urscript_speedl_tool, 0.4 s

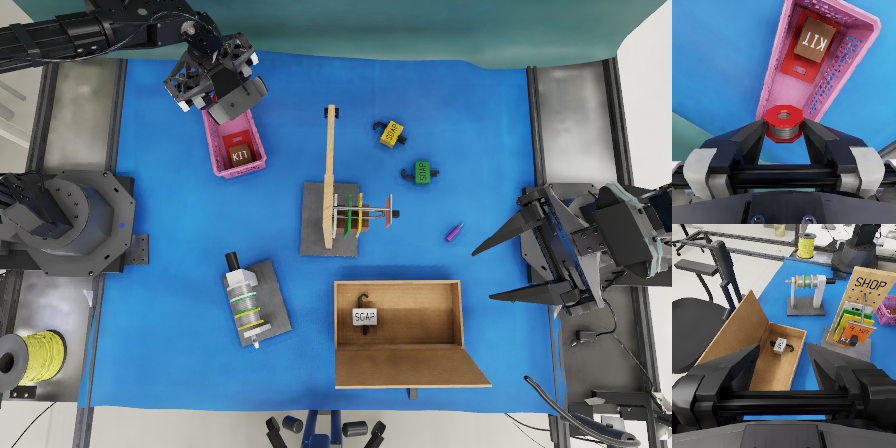R 203 506 34, -87 39 -30, -33 0 94, 52. L -197 667 363, 0 100 -1, -79 -1 -61, 37. Camera 771, 1 98 19, 100 -1 0

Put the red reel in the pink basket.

speedl(in_tool([0.001, 0.000, 0.000, 0.01, 0.00, 0.00]), a=5) # right
rq_move(52) # right
speedl(in_tool([-0.004, 0.012, 0.006, -0.02, 0.02, -0.06]), a=5) # left
rq_move(151) # left
